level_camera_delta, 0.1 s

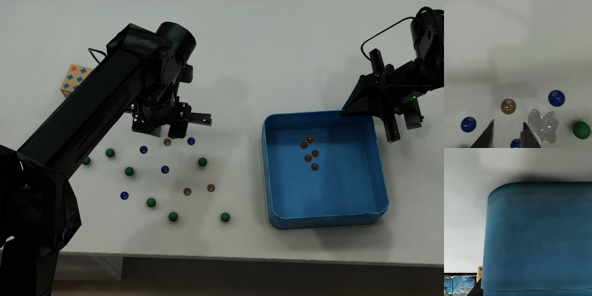R 199 817 429, -66 75 -4, 6 -1 -100, 3. L -118 831 394, 0 100 -2, 98 0 -18, 21. Camera 872, -2 91 40, 100 2 0

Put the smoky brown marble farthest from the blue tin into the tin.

R500500500500500500497 L500504500500500501512
